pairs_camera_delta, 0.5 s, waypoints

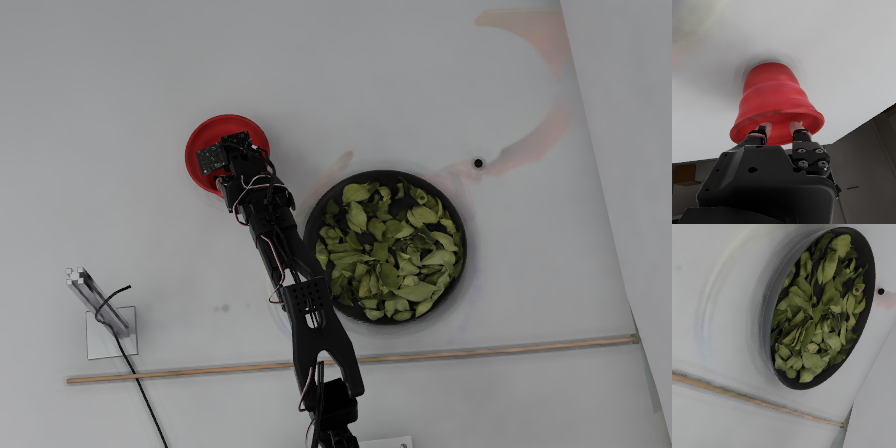R -142 -63 1357, -33 -30 90, -93 24 -26, 19. Camera 1358, 0 -34 -94

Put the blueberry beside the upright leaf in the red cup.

position x=+15 y=-3 z=-11 rotation rx=-2.3 ry=-0.7 rz=+4.1 grip=-6
